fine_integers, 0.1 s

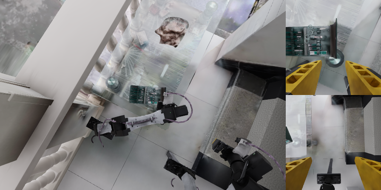R 275 -359 294, 45 -1 -90, -1 -100 0, 94. L 349 -4 109, 37 17 -91, 37 -93 -3, 50. Camera 226 88 1043, 12 6 -99, 46 -89 0
27534,-35934,29431,30538,-157,7177,9400,34886,-357,10934,-29266,-5451,-6080,4968

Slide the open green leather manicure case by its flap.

27536,-35933,29435,30538,-156,7180,9400,35958,-326,9844,-29295,-5490,-6199,4814
